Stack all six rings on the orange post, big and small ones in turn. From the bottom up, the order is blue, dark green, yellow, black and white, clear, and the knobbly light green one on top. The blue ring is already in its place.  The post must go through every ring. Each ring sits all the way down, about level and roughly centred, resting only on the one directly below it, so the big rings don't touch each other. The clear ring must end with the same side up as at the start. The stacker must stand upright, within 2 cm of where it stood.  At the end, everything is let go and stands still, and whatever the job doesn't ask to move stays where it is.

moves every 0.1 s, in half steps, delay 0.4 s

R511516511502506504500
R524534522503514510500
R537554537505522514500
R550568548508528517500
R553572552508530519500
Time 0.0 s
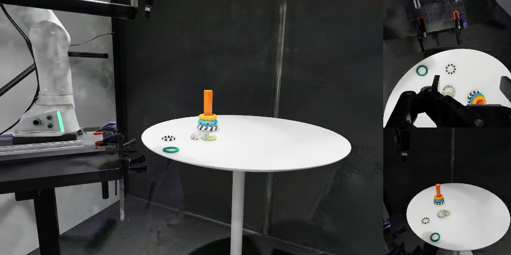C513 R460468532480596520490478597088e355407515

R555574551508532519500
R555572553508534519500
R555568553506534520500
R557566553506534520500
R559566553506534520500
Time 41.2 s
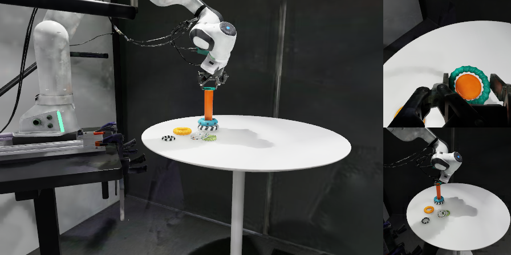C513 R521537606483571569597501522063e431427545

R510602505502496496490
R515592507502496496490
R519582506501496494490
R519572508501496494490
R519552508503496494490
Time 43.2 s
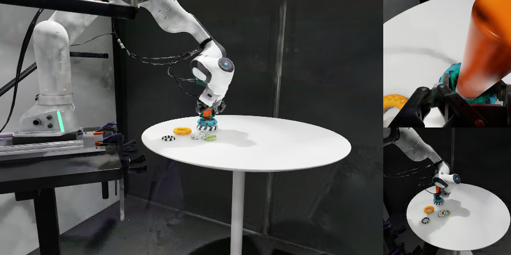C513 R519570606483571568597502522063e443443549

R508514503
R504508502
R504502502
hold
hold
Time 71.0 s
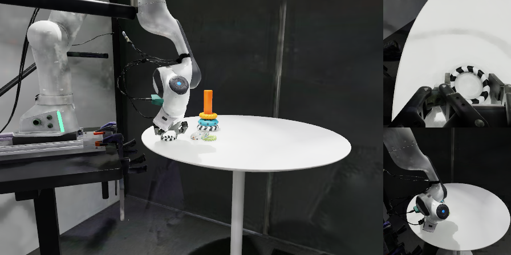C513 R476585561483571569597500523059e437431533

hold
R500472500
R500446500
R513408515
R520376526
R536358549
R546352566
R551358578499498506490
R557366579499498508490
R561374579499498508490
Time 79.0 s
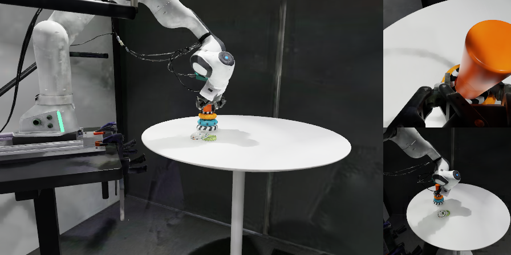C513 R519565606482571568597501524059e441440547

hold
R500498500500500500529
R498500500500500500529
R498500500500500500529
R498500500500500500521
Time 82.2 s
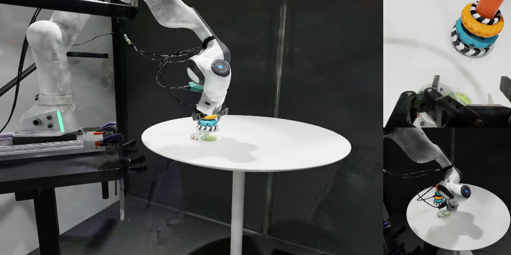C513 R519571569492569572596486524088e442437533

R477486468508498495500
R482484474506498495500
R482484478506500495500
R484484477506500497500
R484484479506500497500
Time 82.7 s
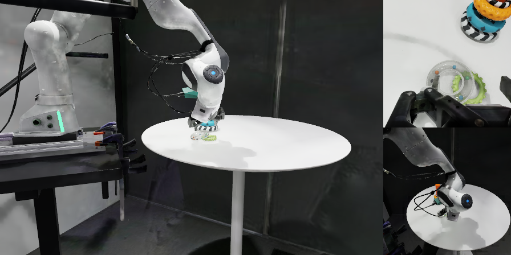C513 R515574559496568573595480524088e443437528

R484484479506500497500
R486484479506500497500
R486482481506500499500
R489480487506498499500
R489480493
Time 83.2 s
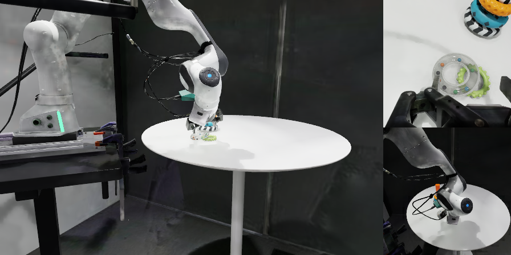C513 R513575555498567574594477524088e443437526

R490480497
R492480497
R492482497
R492482497
R494486497
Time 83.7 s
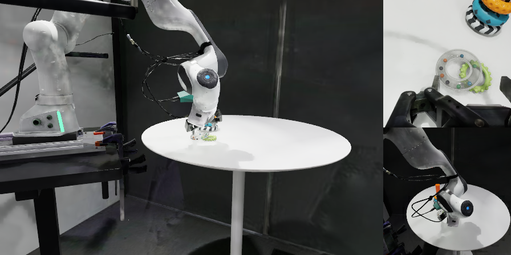C513 R513575552499567574594476523088e443437525

R494492499
R496496498
hold
hold
hold
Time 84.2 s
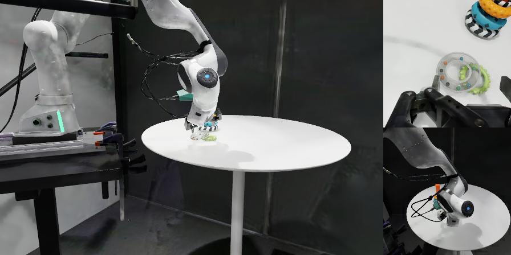C513 R512573552498565576594475523088e442436525

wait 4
R499520510500500498500
R498534518502500496500
R496540522
R500546528
R506548526500504496500
R510544523500506496500
R514540521498506496500
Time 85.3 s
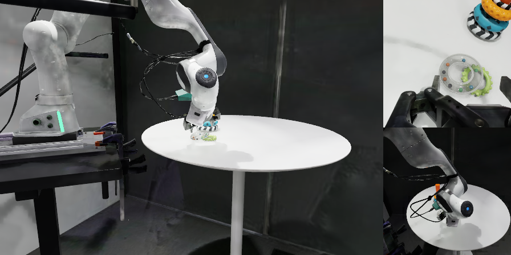C513 R510574553497565576594475525088e442436525

R516536517498506496500
R517530515498506496500
R518526517498506496500
R516526519498506498500
R514524521498506498500
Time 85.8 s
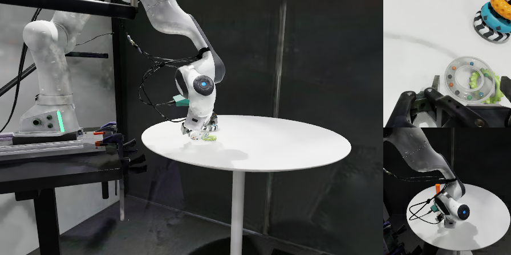C513 R508579556497564577593474525088e444438525

R516524519498506498500
R515522515496506498500
R517520509496506498500
R517520507496506498500
R517518507498506498500
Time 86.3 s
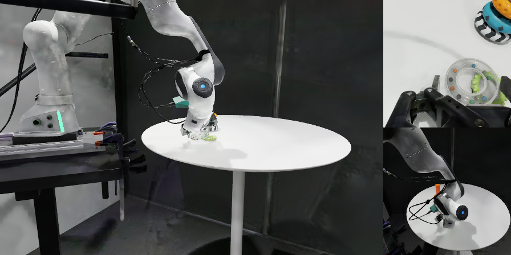C513 R508580558497563577593474525088e444439525

R517518507498506498500
R515518507
R510514505
R508508503
R506502499
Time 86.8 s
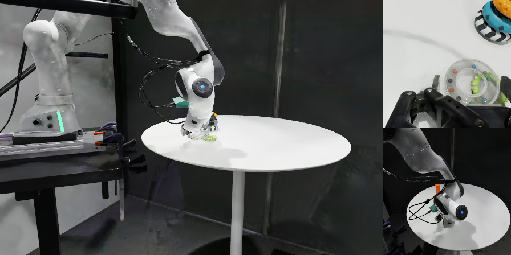C513 R508581559498564577593474524088e445440526

R504498498
hold
hold
hold
hold
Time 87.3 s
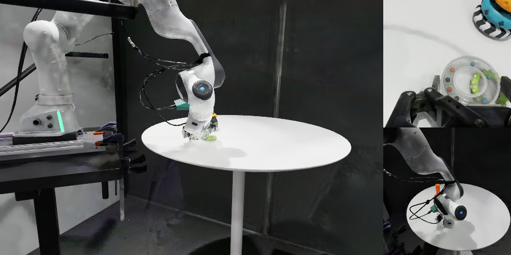C513 R510583560499564576594474523088e446441527

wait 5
R496498502
R496498502
R496498502
R496498502500500500460
R496498502500500500460
R496498502500500500460
R496498502500500500460
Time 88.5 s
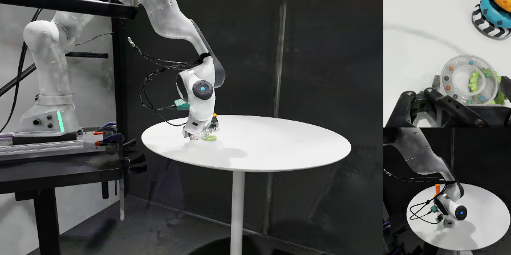C513 R510583560500564576594473523088e446441527

R498498502500500500460
R498498502500500500460
hold
hold
hold
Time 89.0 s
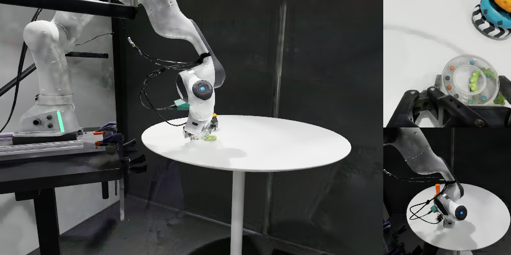C513 R510583560500564576594473523083e445441527

hold
R500476500
R502454500
R502416504498500502490
R501388506499500506490
R497364514497498514490
R494354521496498520490
R494350527494498527490
R493352533495500531490
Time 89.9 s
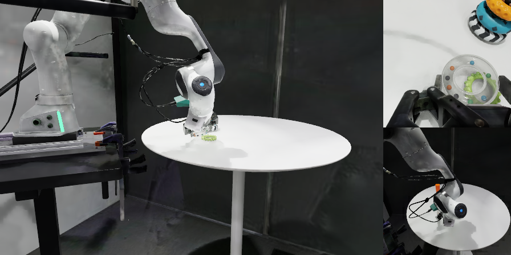C513 R511577560501564577593472522083e443437527

R493356535493500533490
R495362533493500535490
R504380546493500533490
R513400559493500529490
R520442570492498523490
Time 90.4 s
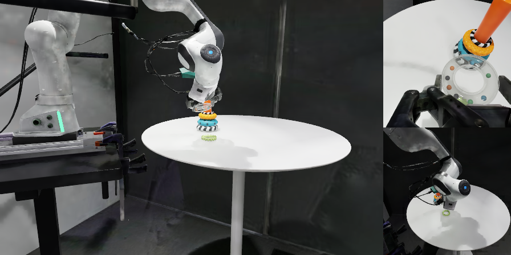C513 R512551567494564577596481523083e432425529

R523478580492498519490
R519502559493498515490
R523518560493498511490
R532528561493500509490
R535528549493502507490
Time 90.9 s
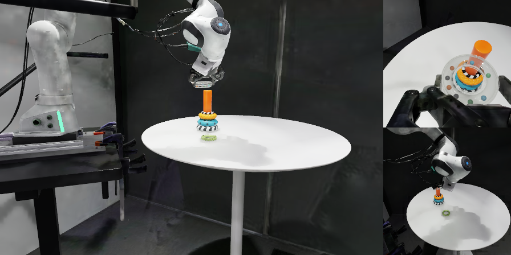C513 R513530577486563577597494522083e424418531

R539526553494502505490
R539524553496502504490
R541520551496504504490
R538520545496504504490
R536518539496506504490
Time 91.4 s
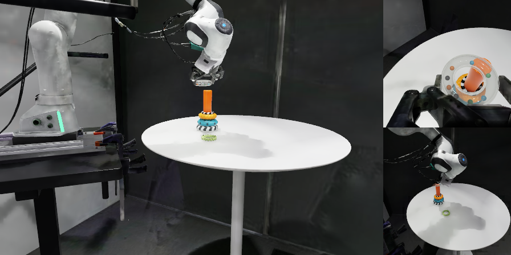C513 R514530591482563575597498525083e426420535

R535518533496506504490
R533516527496506504490
R532516525496504504490
R530514523498504504490
R530514523498504504490
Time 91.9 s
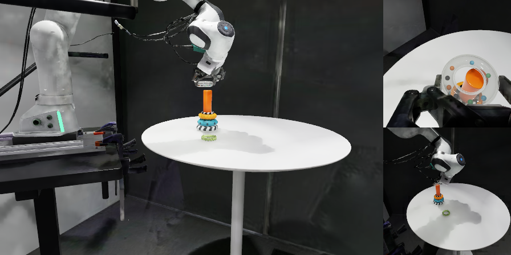C513 R516532599481564575597498526083e428423538

R530516525498504504490
R528516520496506504490
R527514516496506504490
R525514510496506504490
R525512508496504504490
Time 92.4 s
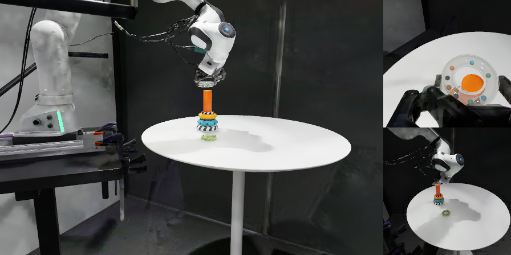C513 R517532603481564575597498526083e429424539

R523512506496504502490
R523512506496504504490
R518512504
R514510503
R508506501
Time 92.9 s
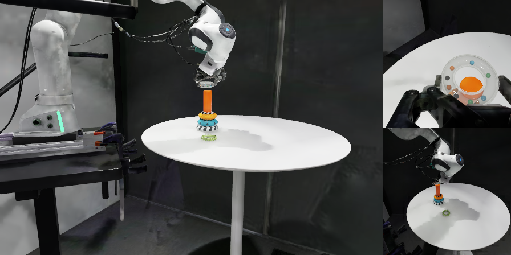C513 R518533604481564575597499525083e430425540

hold
R498498496
R494496497
R493498495
R493498495
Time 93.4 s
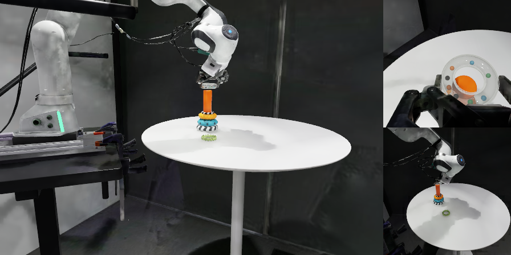C513 R521534606482564575597501523083e432427540

R494498497
R494496497
R494496497
R494496499
R494496499
R493504495502500498490
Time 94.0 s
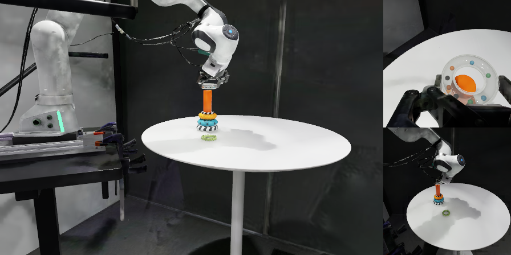C513 R521535605482565574597501524083e433427541

R491512491
R491524491
R493532491
R497538494
R504542496503500494490
R508560499503500494490
R510576501503502494490
R510588503505502493490
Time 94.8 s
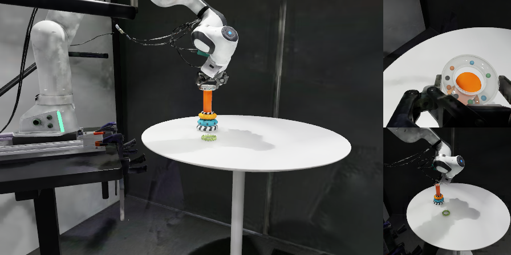C513 R519537605481565574597502524083e433428541

R513588507505502493490
R513580509505502493490
R515568511505502493490
R519546512505502493490
R519536512508502495490
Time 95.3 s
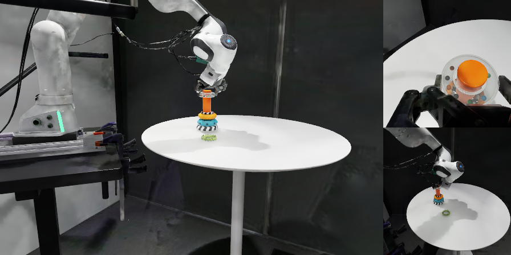C513 R518544603480566573597502524083e435430541

R519532512508502495490
R519532510508502495490
R517532511506502495490
R517532511506502495490
R517532511506502495490
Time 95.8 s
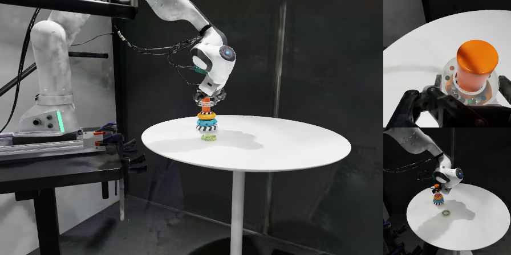C513 R517555603480566572597503524083e439435542

R517532511505502493490
R517528511507502493490
R517522511507502493490
R517518509507502493490
R519514508505502493490
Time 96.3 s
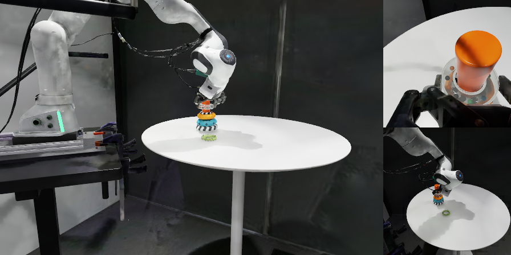C513 R517559603479566572597504524083e440437543

R519512508505502493490
R517512509505502493490
R515512507506502495490
R509510505
R506506501
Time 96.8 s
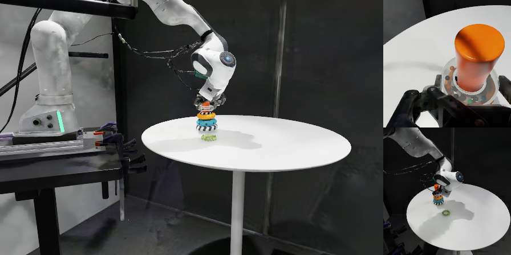C513 R517560603479566572597503524083e441438543

hold
hold
R500494502
R498496502
R496498500
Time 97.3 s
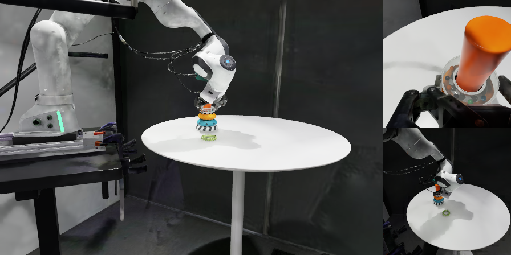C513 R519562604482564574597500524083e442440543

R496498498
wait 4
R498498498500500500514
R498498498500500500505
R498498498500500500505
hold
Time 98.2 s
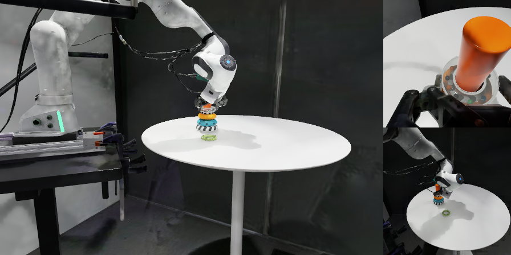C513 R520562604482564575597500524083e443440543

hold
hold
hold
hold
hold
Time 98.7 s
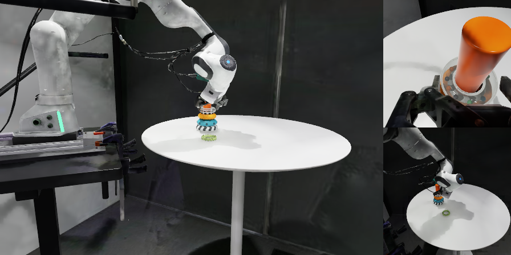C513 R520562604482564575597500524087e443440543

hold
R502496478
R508494457
R512490431500500500494
R512488413500500500494
R506486411500498502495
R498500410498496502500
R490512411496496502500
R486524415494496503500
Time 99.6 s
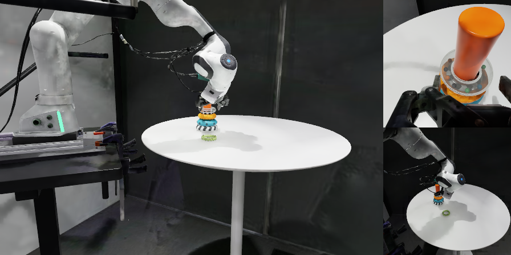C513 R522561598484565575598499521083e442439541

R482534415492496503500
R480540415492496501500
R481542417494496501500
R483546419494498501500
R487546425494498501500
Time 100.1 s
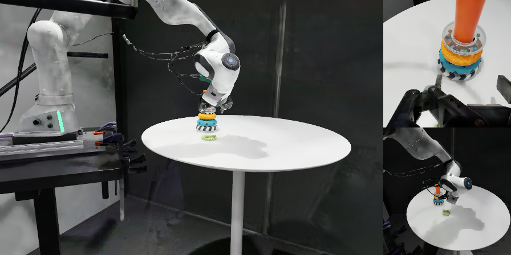C513 R524562581487566574598499518081e443438535

R490544435492498501500
R493540446492496501500
R494536460494494501500
R497532468494494501500
R498532472494494501500
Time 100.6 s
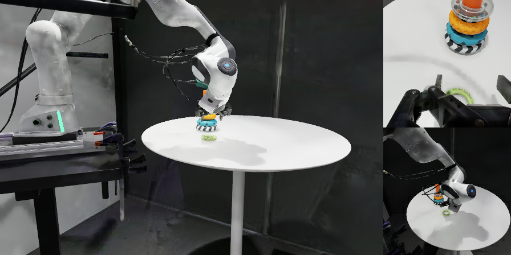C513 R521568566490568573599499514081e444438531

R500530472494494501500
R500528472494494501500
R500528474494494501500
R500528474494494501500
R500528474494494501500
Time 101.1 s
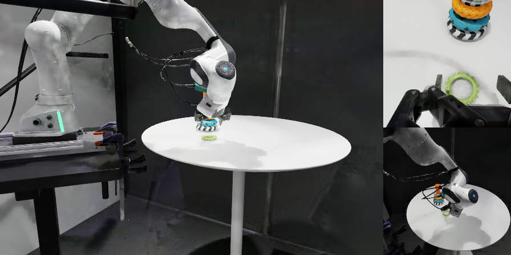C513 R520571560491569572599500513081e444439529

R500526480494494501500
R501524484494494501500
R501522490494494501500
R501520492496494500500
R501518492496494500500
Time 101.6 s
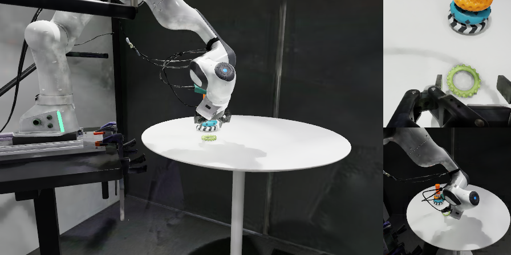C513 R520573556491569572599500512081e445440528

R501518492496494500500
R501518494496494500500
R506512495
R508508497
R508502499
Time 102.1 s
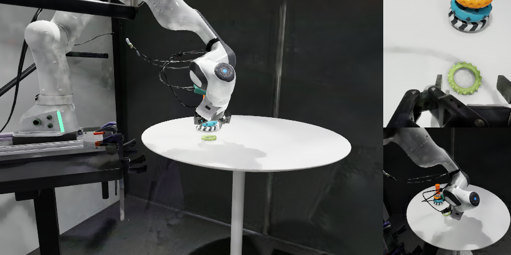C513 R520574555491570571599500513081e445440528

R504500502
hold
hold
R498496502
R498496502
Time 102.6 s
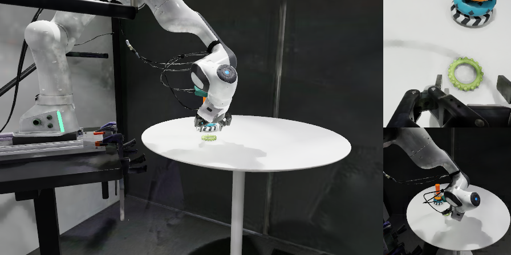C513 R520576554489571570599500515081e446442528

R498496502
R498496502
R498496502
R498496502
R498496502
R497508512
R496522522
R497532530
R499538530
R502540526
R508536523
R512530517498506496500
R514526517498506496500
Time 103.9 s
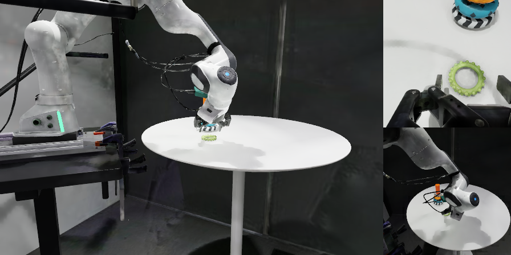C513 R519577557488570570599501517081e447443529

R511524515498506496500
R511526515
R509526515
R509524513
R511520509
